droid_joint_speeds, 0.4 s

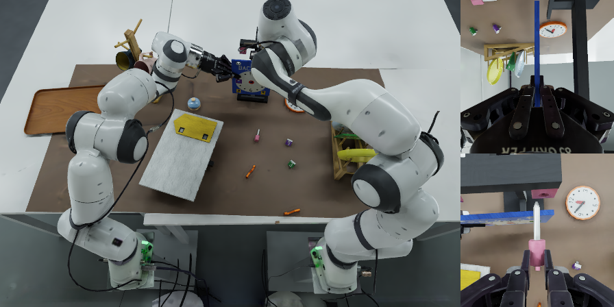R joints -5 4 37 -91 -17 109 46, 572 -122 358, 33 -5 -94, -15 -99 0, 17. L joints -28 29 2 -85 -71 112 -72, 643 -14 234, -8 -89 -45, 99 -10 3, 8. Camera -168 -4 1145, 44 1 -90, 2 -100 0

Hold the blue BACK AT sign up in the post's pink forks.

[0.00, 0.00, 0.00, 0.00, 0.00, 0.00, 0.00, 1.00, 0.02, 0.12, 0.00, 0.21, 0.02, -0.05, -0.07, 1.00]
